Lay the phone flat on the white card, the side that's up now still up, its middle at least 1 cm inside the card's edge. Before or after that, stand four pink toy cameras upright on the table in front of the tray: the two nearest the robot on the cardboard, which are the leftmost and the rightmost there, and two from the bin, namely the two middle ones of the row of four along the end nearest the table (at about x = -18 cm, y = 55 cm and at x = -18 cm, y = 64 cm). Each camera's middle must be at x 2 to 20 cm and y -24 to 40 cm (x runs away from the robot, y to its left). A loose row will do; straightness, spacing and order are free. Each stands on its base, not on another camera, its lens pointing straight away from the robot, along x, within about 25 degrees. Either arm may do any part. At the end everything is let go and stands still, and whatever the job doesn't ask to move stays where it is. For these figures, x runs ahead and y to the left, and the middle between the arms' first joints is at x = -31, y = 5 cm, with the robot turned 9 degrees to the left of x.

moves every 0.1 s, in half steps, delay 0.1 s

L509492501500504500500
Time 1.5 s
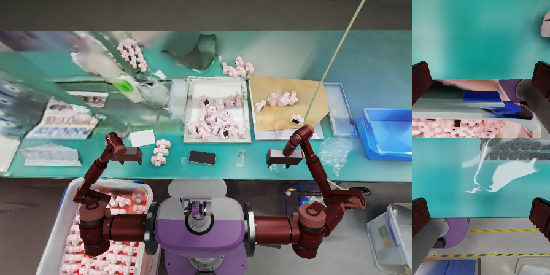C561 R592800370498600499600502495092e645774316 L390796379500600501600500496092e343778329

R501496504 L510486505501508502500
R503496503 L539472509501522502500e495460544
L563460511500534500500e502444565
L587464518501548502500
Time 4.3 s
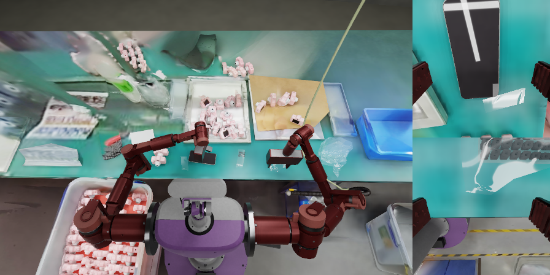C561 R592800370498600499600502495092e645774316 L489799391500600499475500403092e404748370

hold
L499508503
L499518504500496500500
L496540508499492498500
L494558513497490499500
L494562508498492501500
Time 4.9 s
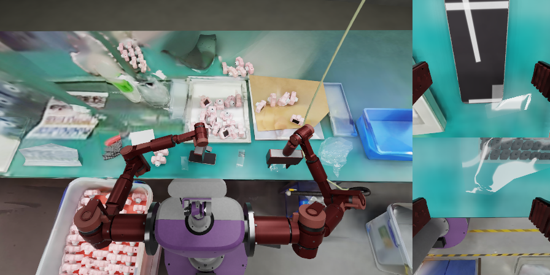C561 R592800370498600499600502495092e645774316 L489804393501600500479500402092e403751369

L497556503
L498538501
L500524500
L500514500
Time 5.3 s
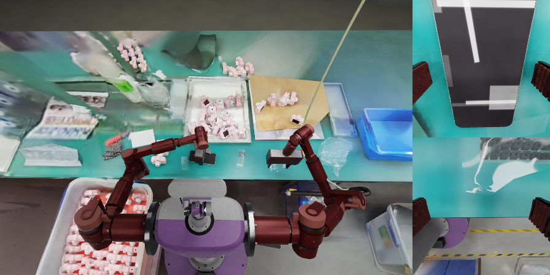C561 R592800370498600499600502495092e645774316 L488814393501600499481499402092e402755367

L498508501
L500504500
hold
hold
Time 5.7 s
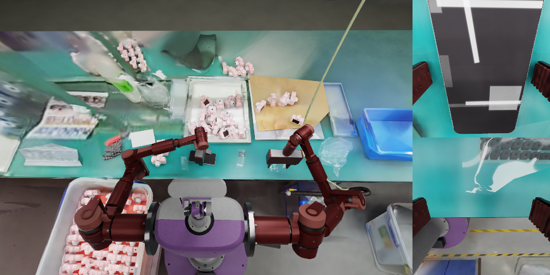C561 R592800370498600499600502495092e645774316 L488816394501600499481499402092e402756366

hold
L500500500500500500494
L500500500500500500494
L500500500500500500489
L500500500500500500489
L500500500500500500489
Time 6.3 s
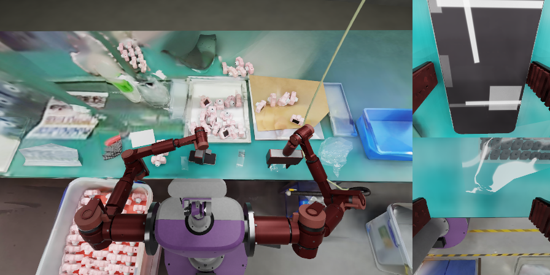C561 R592800370498600499600502495092e645774316 L488816394501600499481499402081e402756366

L500500500500500500489
L500500500500500500489
L500500500500500500494
L500500500500500500494
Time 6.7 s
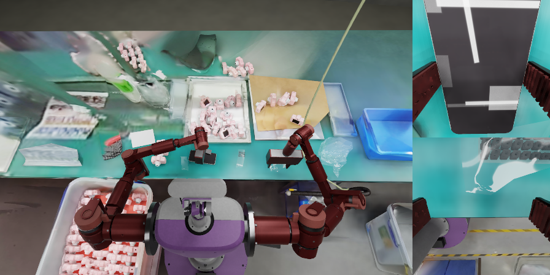C561 R592800370498600499600502495092e645774316 L488816394501600499481499402075e402756366

L500500500500500500494
L500500500500500500504
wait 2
L498494501
L498488501
L485466505500498500500
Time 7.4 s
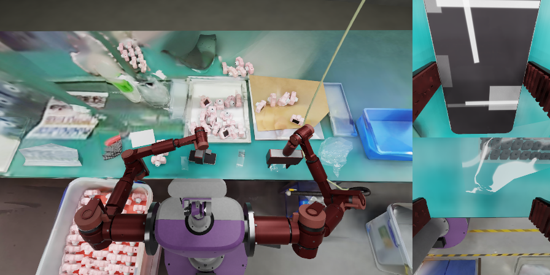C561 R592800370498600499600502495092e645774316 L488816394501600499481499402075e402755367

L471446513500496500500
L445428524500494500500
L426418531500492500500
L407426537502488499500
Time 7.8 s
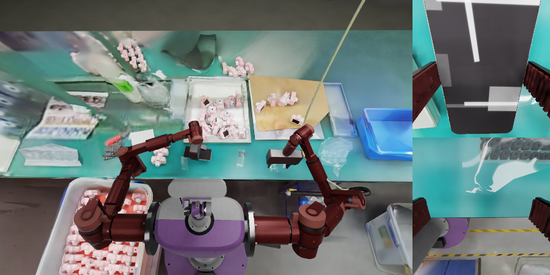C561 R592800370498600499600502495092e645774316 L479804397500600498484499401075e396751369

L400442540500488500500
L388464544500488500500
L385482545500488500500
L376492546500486500500
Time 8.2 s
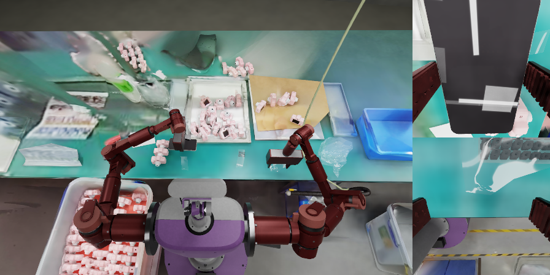C561 R592800370498600499600502495092e645774316 L460794405501600499492499400075e382747370

L374496547500486500500
L375498549500486500500
L379500547500486500500
L374500547500486500500e439502473
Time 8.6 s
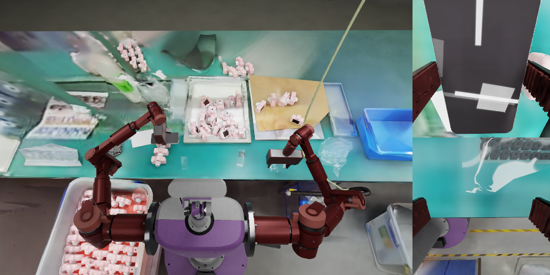C561 R592800370498600499600502495092e645774316 L431792416501600499502499400075e363747365

L374498547500486500500e444500475
L378502545500486500500
L384506543500486500500
L408526533500488500500
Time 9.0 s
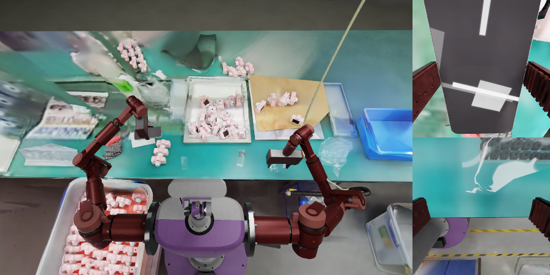C561 R592800370498600499600502495092e645774316 L405793426501600499512499401075e351746360

L432544524500492500500
L462560513
L485568505
L496550499
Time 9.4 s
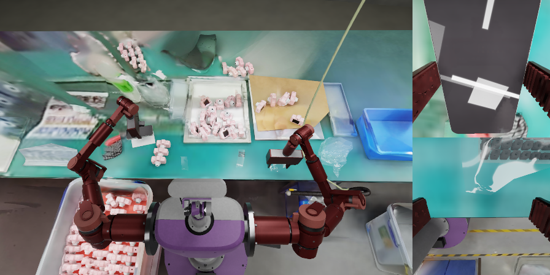C561 R592800370498600499600502495092e645774316 L393800431501600500517500401075e347748356

L499530498
L500512500
hold
hold
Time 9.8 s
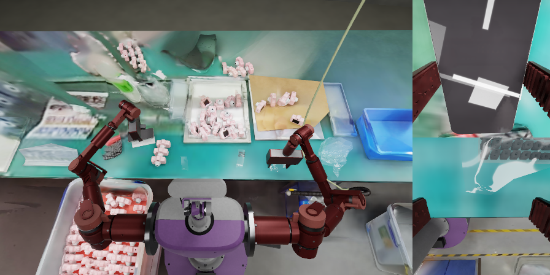C561 R592800370498600499600502495092e645774316 L393809431501600499517499401075e347751355

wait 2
L500506500
L500512500
L500524500
L502534499
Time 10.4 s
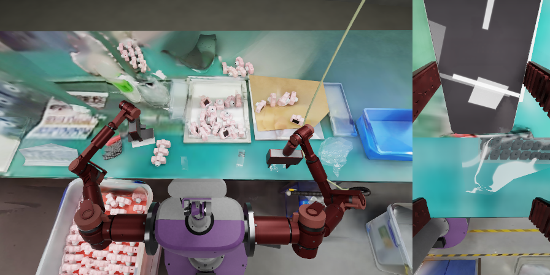C561 R592800370498600499600502495092e645774316 L393809431501600500517500401075e347751355

L501528497
L499520498
L500512500
L501506502
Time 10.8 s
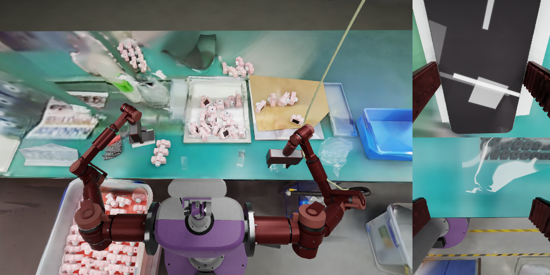C561 R592800370498600499600502495092e645774316 L393815431501600499517499401075e347753354

hold
hold
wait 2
L500500500501500502518
L500500500501500502518
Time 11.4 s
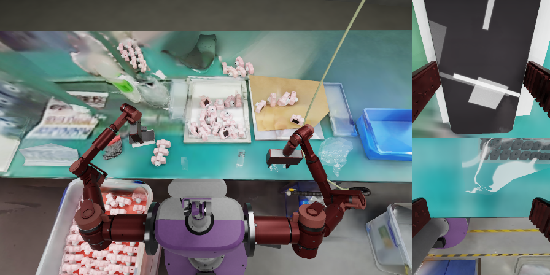C561 R592800370498600499600502495092e645774316 L393815431501600500517499401080e347753354

L500500500498500501507
hold
hold
hold
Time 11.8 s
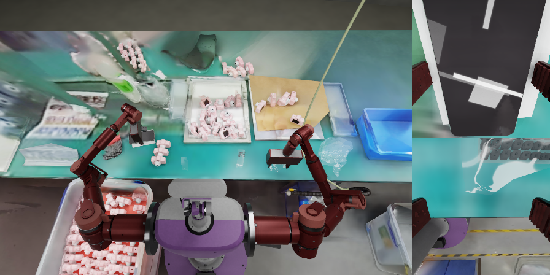C561 R592800370498600499600502495092e645774316 L393816431501600499517499402092e347753354

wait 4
L498494501
L499488498
L493474481499512498500
L486460467499522496500
L471452436499536496500
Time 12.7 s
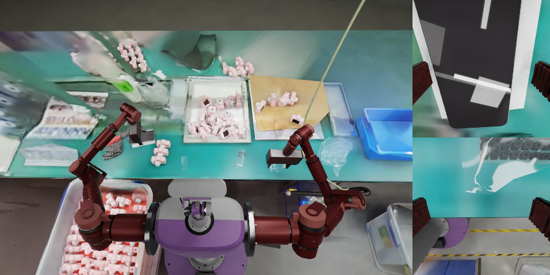C561 R592800370498600499600502495092e645774316 L392812428501600498511498401092e345752352

L466450410498552494500
L459452398495558493500
L456452388495562493500
L455458386497562491500
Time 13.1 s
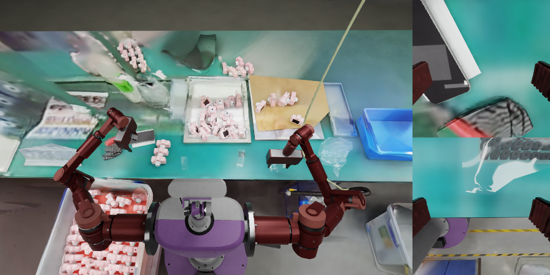C561 R592800370498600499600502495092e645774316 L385801409504600495470497405092e331750342

L455462385497562491500
L452474383499564490500
L451486381498566488500
L452498377500566487500
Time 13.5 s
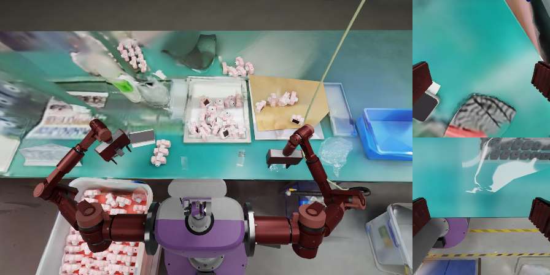C561 R592800370498600499600502495092e645774316 L376794385509599491428500431092e317747323

L453504379500564487500e448480378
L454510383500562487500e454468376
L457514386502560487500
L459514398500552489500
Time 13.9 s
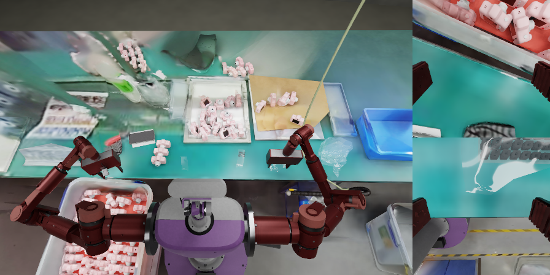C561 R592800370498600499600502495092e645774316 L367795360514598487404510474092e306740299

L464514411500544489500
L477510440499528492500
L485506465499514498500e494460466
L497502484500506500500
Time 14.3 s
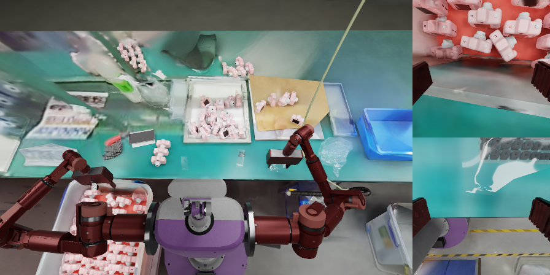C561 R592800370498600499600502495092e645774316 L360797345516597483401517502092e301724281

L498502494
hold
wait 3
L495506498499496498494
L490510495499490498494
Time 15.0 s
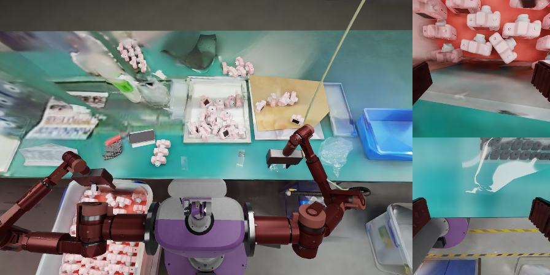C561 R592800370498600499600502495092e645774316 L360797343517597483402517503091e301721278

L475526490497474497489
L466542487495460493489
L460558482496458495489
L459568481499458496489
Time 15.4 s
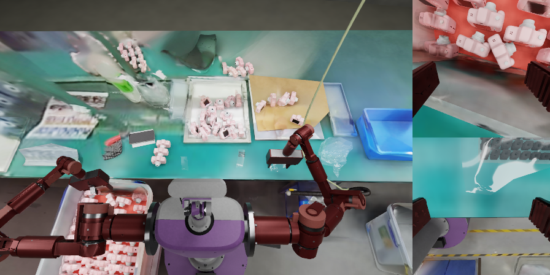C561 R592800370498600499600502495092e645774316 L356804342524596486404521482077e301707274

L471576485504470501489
L480580492509484507492
L492574496512492511500
L497564499514498510500e499498515
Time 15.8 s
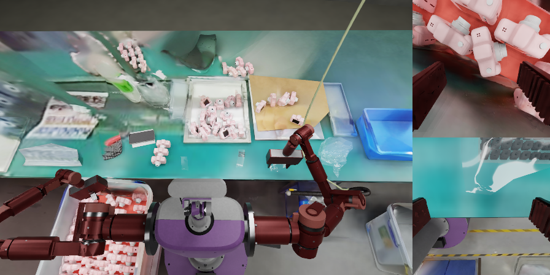C561 R592800370498600499600502495092e645774316 L350820341523597496409520464064e303695274

L499540498509500507500
L501524496504500505500
L502510499
hold
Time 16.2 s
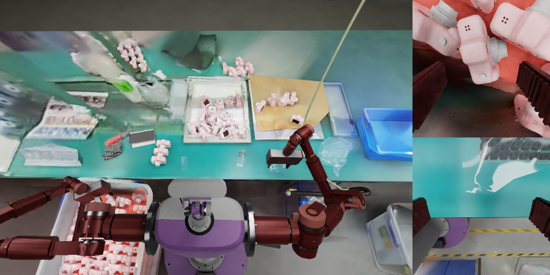C561 R592800370498600499600502495092e645774316 L350827341519598502408518465064e302695276

hold
hold
L500504500
L500508500503500503500
L500518500505500507500
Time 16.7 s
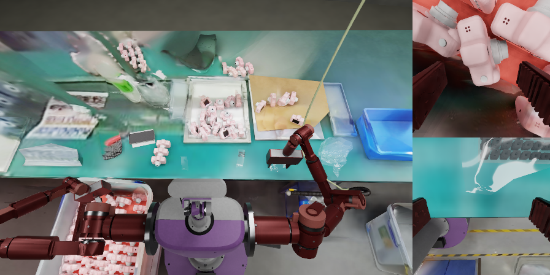C561 R592800370498600499600502495092e645774316 L350828341518598503408518465064e302696276

L499526498507502508500
L502528499507502508500
L502526499505500509500
L500524500503500508500
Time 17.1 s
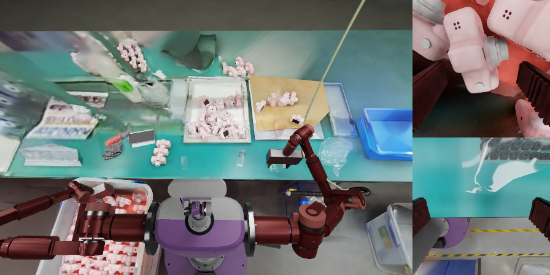C561 R592800370498600499600502495092e645774316 L350832341513599507407514466064e302698277

L499522503503502508500
L501522502502500506500
L500520500502500506500
L500518500502500506500
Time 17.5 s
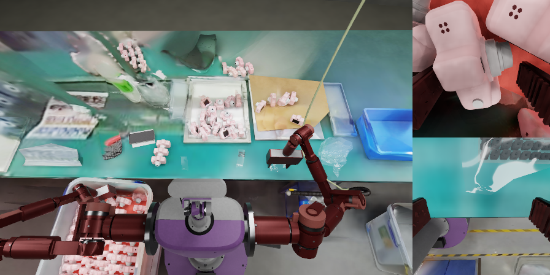C561 R592800370498600499600502495092e645774316 L350838340507599509407510466064e301704278

L503520501502500506500
L503514501
L502508499
hold
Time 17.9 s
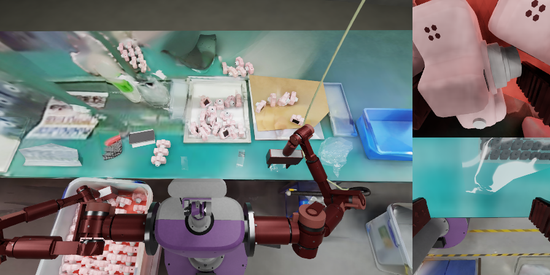C561 R592800370498600499600502495092e645774316 L350841340504599510406507466064e301708278

hold
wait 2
L500500500501500502494
L498500501501500502494
L500500500500500500489
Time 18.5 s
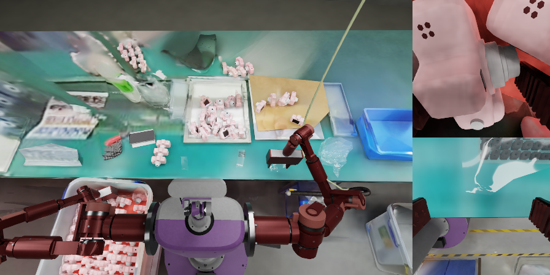C561 R592800370498600499600502495092e645774316 L350842341503599510406507465060e301708278

L500500500500500500489
L500500500500500500489
L500500500500500500494
L500500500500500500494
